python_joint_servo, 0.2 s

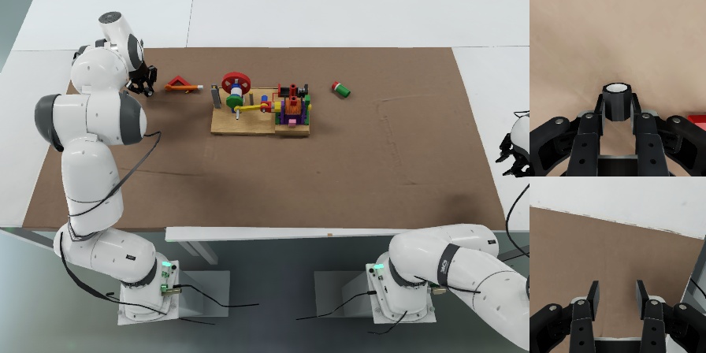R joints 5 -41 -49 -146 -33 113 60, 268 -707 143, 0 -1 -100, -99 -17 0, 42. L joints -22 32 24 -96 -16 126 -33, 671 487 20, 0 0 -100, 73 -69 0, 26. Camera -179 1 1049, 42 2 -91, 0 -100 -2
right.servo_j([0.096, -0.714, -0.855, -2.554, -0.576, 1.972, 1.051])
right.gripper.move(0.042)
left.servo_j([-0.376, 0.556, 0.419, -1.681, -0.273, 2.202, -0.569])
left.gripper.move(0.026)

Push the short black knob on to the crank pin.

left.servo_j([-0.383, 0.536, 0.424, -1.683, -0.261, 2.185, -0.572])
left.gripper.move(0.000)
